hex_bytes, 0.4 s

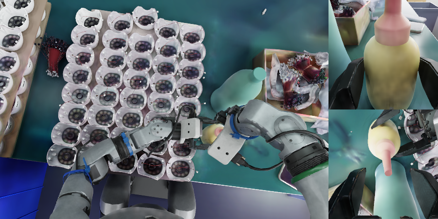R 190 556 79, 2 100 4, -83 0 56, 52. L 184 645 71, 99 10 -5, -5 -1 -100, 58. Camera 714, 6 98 21, 100 -6 0

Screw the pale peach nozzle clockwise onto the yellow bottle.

6DF82E6B576D48A76D5DC800800800800800800826
